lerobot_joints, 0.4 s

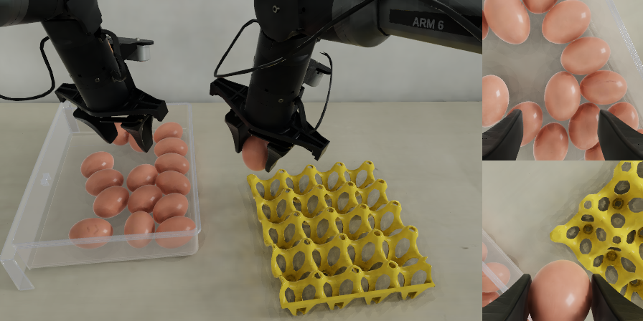R joints 33 126 -109 1 64 69, 421 -26 120, 18 12 -98, -57 -79 -21, 43. L joints -14 126 -106 -6 65 11, 465 162 112, 14 -12 -98, -38 -92 6, 55. Camera 14 3 457, 75 -1 -66, -1 -100 1
{"right_j1.pos": 32.6, "right_j2.pos": 126.2, "right_j3.pos": -109.3, "right_j4.pos": 1.0, "right_j5.pos": 63.6, "right_j6.pos": 68.7, "right_grip.pos": 43, "left_j1.pos": -14.3, "left_j2.pos": 126.0, "left_j3.pos": -105.7, "left_j4.pos": -6.4, "left_j5.pos": 64.6, "left_j6.pos": 10.8, "left_grip.pos": 56}

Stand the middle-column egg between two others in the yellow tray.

{"right_j1.pos": 32.6, "right_j2.pos": 126.0, "right_j3.pos": -109.3, "right_j4.pos": 0.4, "right_j5.pos": 64.3, "right_j6.pos": 69.3, "right_grip.pos": 38, "left_j1.pos": -14.4, "left_j2.pos": 126.5, "left_j3.pos": -106.3, "left_j4.pos": -5.5, "left_j5.pos": 64.9, "left_j6.pos": 10.9, "left_grip.pos": 56}
